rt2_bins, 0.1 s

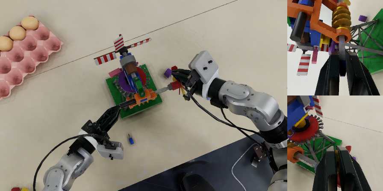R 356 -107 142, 72 55 -43, 55 -82 -13, 2. L 324 58 111, 52 -85 -12, -25 -2 -97, 8. Camera 141 53 829, 26 -9 -96, -33 -94 0

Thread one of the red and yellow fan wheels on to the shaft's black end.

0 127 129 128 128 128 128 255 128 128 128 128 128 128 255
